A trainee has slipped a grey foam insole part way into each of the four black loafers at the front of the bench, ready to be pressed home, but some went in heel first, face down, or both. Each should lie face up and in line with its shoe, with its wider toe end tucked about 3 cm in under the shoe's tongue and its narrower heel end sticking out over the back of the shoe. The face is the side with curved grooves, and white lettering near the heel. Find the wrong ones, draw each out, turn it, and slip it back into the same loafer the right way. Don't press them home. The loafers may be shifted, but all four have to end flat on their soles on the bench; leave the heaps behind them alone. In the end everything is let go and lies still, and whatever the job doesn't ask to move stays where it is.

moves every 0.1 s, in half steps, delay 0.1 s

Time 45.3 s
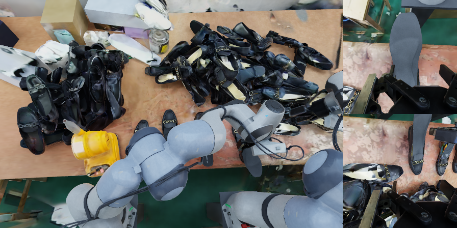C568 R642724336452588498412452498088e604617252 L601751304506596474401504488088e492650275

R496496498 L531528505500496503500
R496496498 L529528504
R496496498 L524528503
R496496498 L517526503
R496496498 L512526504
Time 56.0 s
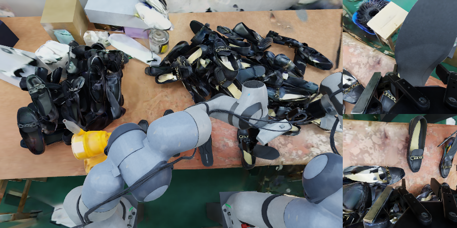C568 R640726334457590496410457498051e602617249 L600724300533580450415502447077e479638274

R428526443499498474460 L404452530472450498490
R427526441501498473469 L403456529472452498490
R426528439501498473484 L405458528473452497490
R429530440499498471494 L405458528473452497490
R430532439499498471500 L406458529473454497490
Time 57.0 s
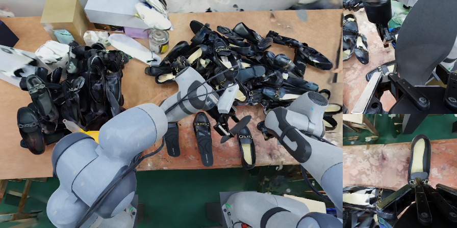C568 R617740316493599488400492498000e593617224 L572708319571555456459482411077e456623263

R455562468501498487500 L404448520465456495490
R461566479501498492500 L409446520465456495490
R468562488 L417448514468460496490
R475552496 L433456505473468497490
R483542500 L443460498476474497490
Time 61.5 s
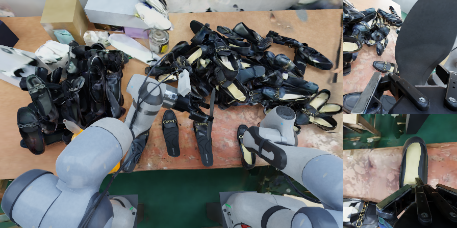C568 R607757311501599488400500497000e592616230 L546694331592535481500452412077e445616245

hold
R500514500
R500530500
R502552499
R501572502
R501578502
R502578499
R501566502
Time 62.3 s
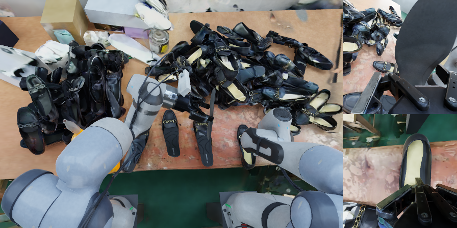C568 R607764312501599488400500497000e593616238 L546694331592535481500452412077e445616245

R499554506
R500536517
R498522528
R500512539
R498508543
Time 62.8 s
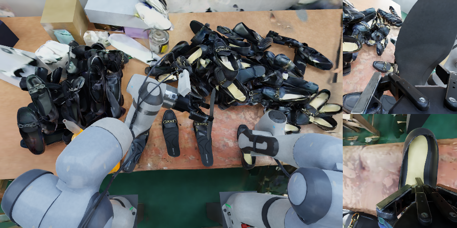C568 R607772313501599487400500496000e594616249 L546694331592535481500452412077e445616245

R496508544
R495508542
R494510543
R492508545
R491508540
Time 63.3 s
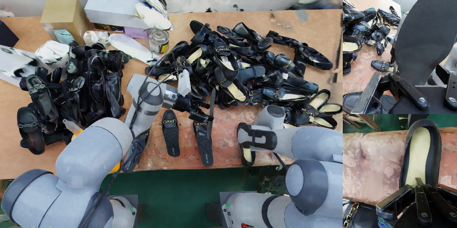C568 R608772319502599488400501495000e594617254 L546694331592536481500452412077e445616245

R490508534
R490498521500506503500
R489488512500506503500
R489456505502506503500
R488426501502506503500
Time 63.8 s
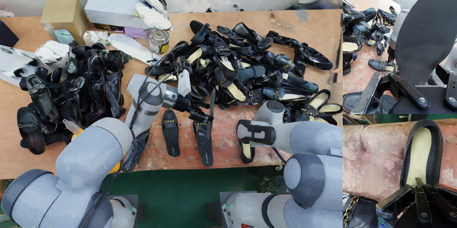C568 R608771323502599486400501495000e594617255 L546694331592536481500452412077e445616245

R484390501505504507540
R480362499509502509540
R469364497517494520540
R459376494523488530540
R453398492527482539540
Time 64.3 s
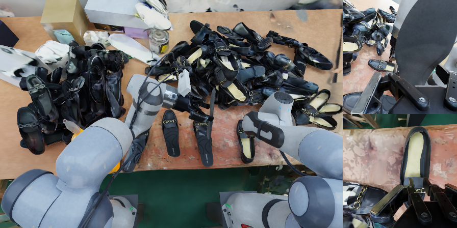C568 R608755326498599488400498493033e594616243 L546694331592536481500452412077e445616245

R450416488528480544540
R445428487529478545538
R443432488530478547525
R440432491530478547513
R441430492530478547500
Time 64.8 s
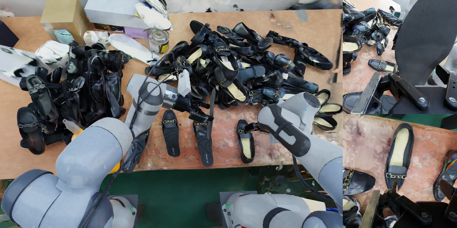C568 R602740326474597500406475477088e597617225 L546694331592536481501452412077e445616245

R439428494532478549500
R439424496532478549500
R441422500532478549500
R443418503532478549500
R444416507532478549500
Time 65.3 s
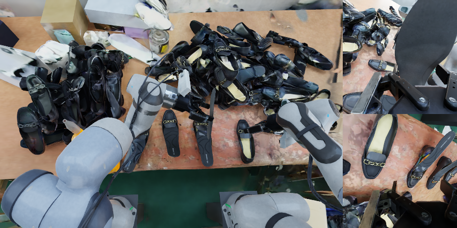C568 R594729325448585507421455458088e604620216 L546694331592536481500452412077e445616244

R445414509530478550500
R445414509529480548500
R448416509529480548500
R448418509530480547500
R445422509530480547500
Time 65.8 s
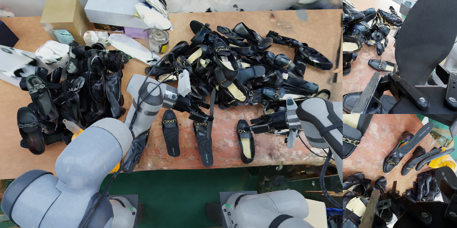C568 R585716326423563509447443437088e612622215 L546694331591536481500452412077e445616244

R439430506529480548500
R433440505529478548500
R423456505528478547500
R419470506526478548500
R419486506523482543500
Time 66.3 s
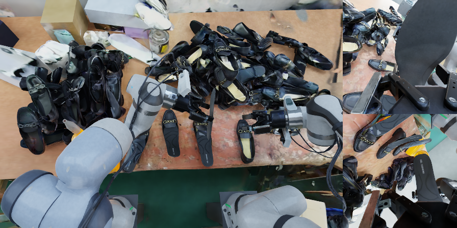C568 R575706325408539504473444422088e619623218 L546694331591536481501452412077e445616244

R429500506517484535500
R440508508514488527500
R454508508511492519500
R464506511509494516500
R471502511506496513500
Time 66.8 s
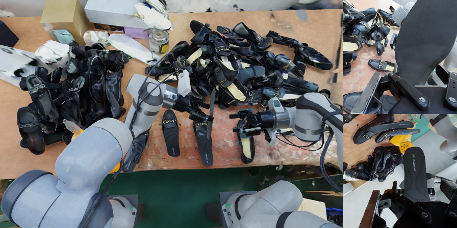C568 R563705324402519496493450414088e623623229 L546694331591536481501452412077e445616244

R474502511506498513500
R475502513505498511500
R476504512505500511500
R479504512503500508500
R481504511502500506500e471488539
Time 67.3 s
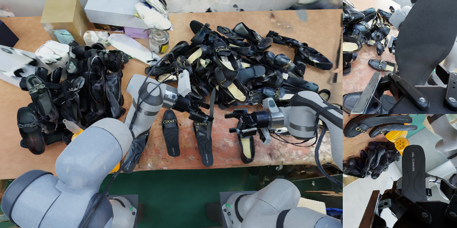C568 R559705324401512493501453411088e622622236 L546694331591536481501452412077e445616244

R481504511502500506500e470488538
R485504510
R489506512
R492506513
R494504512
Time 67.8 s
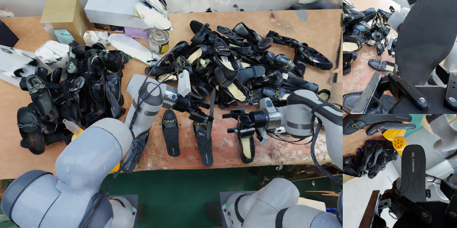C568 R557705324401510491504455411088e620621239 L546694331591536481501452412077e445616244

R495502511500506503500
R495502511498506504500
R496504508
R495506503
R496506501
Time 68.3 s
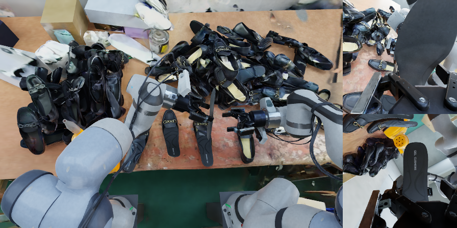C568 R557705325401509493502455411088e619621240 L546694331591536481501452412077e445616244

R496504498
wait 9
R500496500
R500496500
R500496500
R500496500
R500496500
R500496500
R478498496500498497500
R455498492500496493500
R429500489499494488500
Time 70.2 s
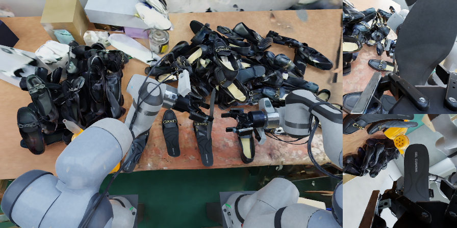C568 R556706325401509492503454411088e618620241 L546694331591536481501452412077e445616244

R410502487500492486500
R422502489498496490500
R441502492497498492500
R466502497495502496500
R480500499495502496500
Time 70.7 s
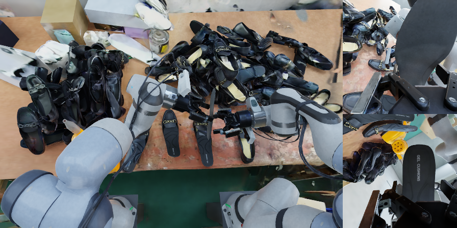C568 R542707323402514488504456411088e617620240 L546694331591536481501452412077e445616244

R488498501496502498500
R490498502
R491498501
R491498501
R491498501
R491498501
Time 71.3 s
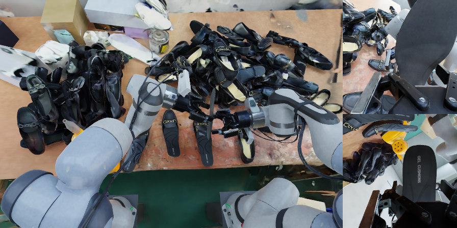C568 R541707323402514488504455411088e617620240 L546694331592536481501452412077e445616244

R493498500496502498460
R497498500499502498460
R500498500499500498460
R502500499500500500460
R503500500500500500460
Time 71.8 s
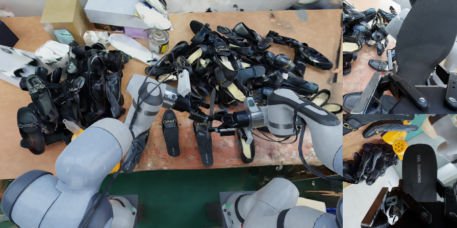C568 R540707323402515489503454411067e619620239 L546694331592536481501452412077e445616244

R502500499500500500460
R502500499500500500460
hold
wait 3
L500500500500500500514
L500500500500500500511
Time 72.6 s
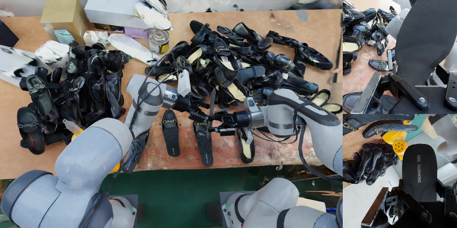C568 R540707323402515489503454411067e619620239 L546694331592536481501452412077e445616244

L500500500500500500511
L500500500500500500507
hold
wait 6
R523498501497500495490 L477492506503502500500
R545494505493502490490 L455482509506504501500
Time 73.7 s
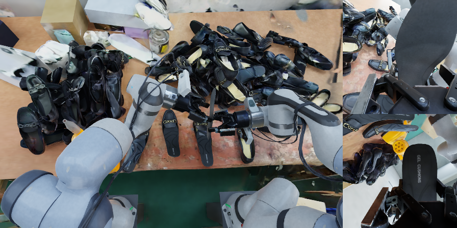C568 R540707323402515489502454411067e619620238 L546694331592536481501452412088e445616244

R570500495485506479490 L431476514514510502500
R586502487478508469490 L413470512522518504500
R584506473474512462490 L436482506531526505500
R575514465473514458490 L467496501536532506500
R564522455472514456490 L502514496540536509500
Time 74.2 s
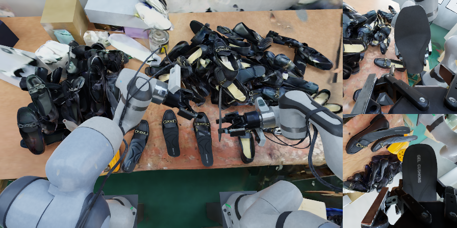C568 R553708321405529490491443418067e619621228 L535691334590538481496462408088e444616243

R558528450470514457490 L523526494541540510500
R557532448469514456490 L535534498544540511500
R558536450469514456490 L542542505544540511500
R559538449469514456490 L544548511545540512500
R559538449469514456490 L545552515545540512500
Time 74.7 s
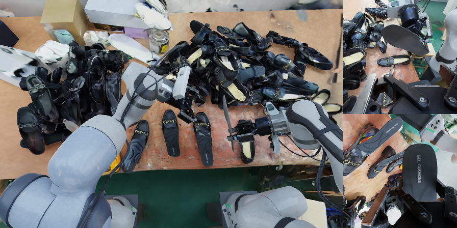C568 R565713312415552490467434433067e616624212 L538694331584549474478487403088e445616244

R560536446469514456490 L545550515545540512500
R559534444467512457490 L544548518546540510500
R559530442467510457490 L543548516546540510500
R561530440466510458490 L543548516546540510500
R561530440465510456490 L543548516547538511500
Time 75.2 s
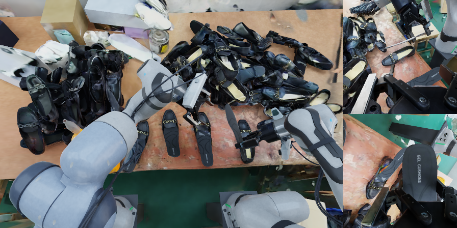C568 R576719304432572486442435450067e608626203 L545701331575561473458511410088e447617248

R560530439465512456490 L543546516547538511500
R560528439465510456490 L543546516547538511500
R561528438466510458490 L545544515546540510500
R561528438464510459490 L546544517546540510500
R564528438464510459490 L546544517546540510500
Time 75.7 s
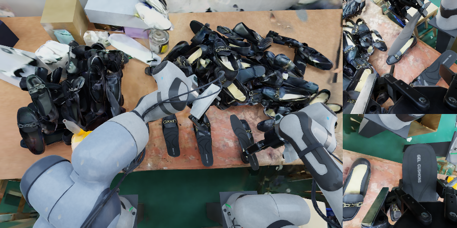C568 R588725294452584475422446469067e601625201 L551707331565572477439532427088e450618250

R564528438463510458490 L547546518546540510500
R564528438463510458490 L547546518546538510500
R564530441461510459490 L547544518546538510500
R564532441461510459490 L549544517546538510500
R558542450459510458490 L547544516546540510500
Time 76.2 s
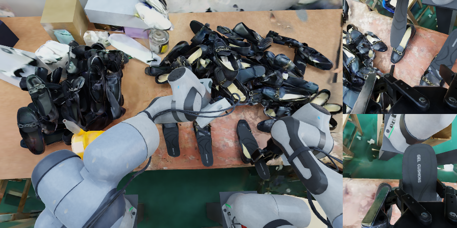C568 R599730284472588463407465487067e595625202 L558714331557581485424545453088e453619252

R550554456457508459490 L547544516546540510500
R537570469455508460490 L546544514546538510500
R527582483458506464490 L544542514543536509500
R520570493464502474490 L534534510532528507500
R517566503470500482490 L527528511523522506500
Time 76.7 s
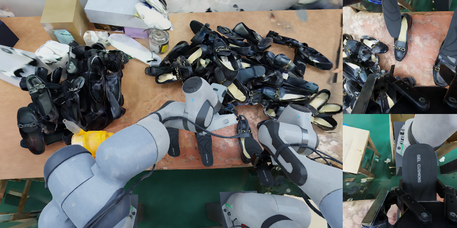C568 R605739278489585448401488501067e592620212 L565719332551586497415550483088e456620254

R514558510475498486490 L520524511518518505500
R515550514479498488490 L516522513516514506500
R512536514483496490490 L515518511512512504500
R510530518485494493490 L514516510509510503500
R509526520488494496490 L513514508507508503500
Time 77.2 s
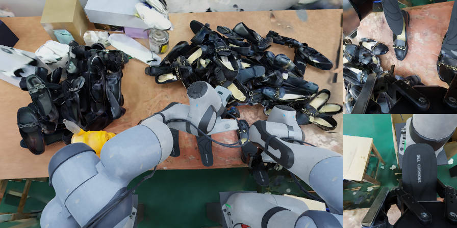C568 R606748278494580441400497505067e593616227 L566721332549587500413549493088e457620255

R509524520489492498490 L511514509507506503500
R508524521489492498490 L513514508507506503500
R507522520490492500490 L513514508507506503500
R505522518490492500490 L512514506504506502500
R505524518490494500490 L509510506
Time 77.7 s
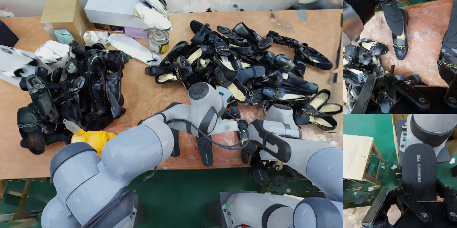C568 R607751280495580440400498505067e594616233 L567722332548588502413548496088e458621256

R504520517490494500490 L507502507
R503518515490494500490 L506496508
R504514512490494500490 L502494506
R502512510490494500490 L500496503
R501510509492494499490
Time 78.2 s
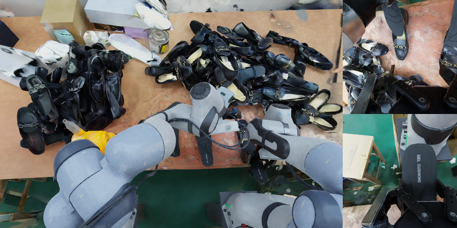C568 R607753281495580440400498505067e594616237 L568723333548588502413548498088e459621258

R501510509492494499490
R502510506493494500490
R504510502493496500490 L498500497
R505508497493498500490 L498500497
R505506494 L498500497
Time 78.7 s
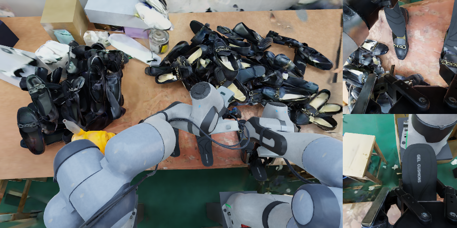C568 R607754283497579438400498503067e594616240 L568723333548588502413548498088e459621258

R505502494 L498500497
R502498496 L498500497
R499496496
R499496496
R498496497
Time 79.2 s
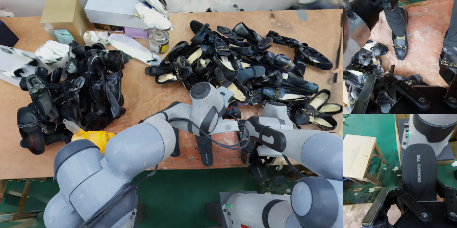C568 R608755282497577437400499503067e595616243 L568723333548588501412548498088e459621258

R498496497
R498496497
R498496497
R498496497
R498496497
R498496497
R498496497
R498496497
R498496497
R498498497
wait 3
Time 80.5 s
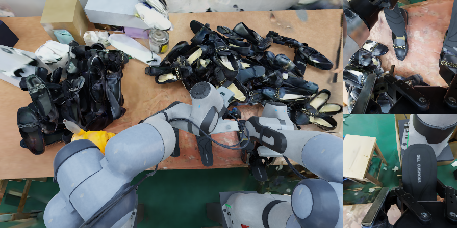C568 R607754282497577437400499503067e595616242 L568723333548588501412548498088e459621258

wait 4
R504504502498502501490
R507506503497504502490
R508514511500504503490
R507520520
R506530525504504502490
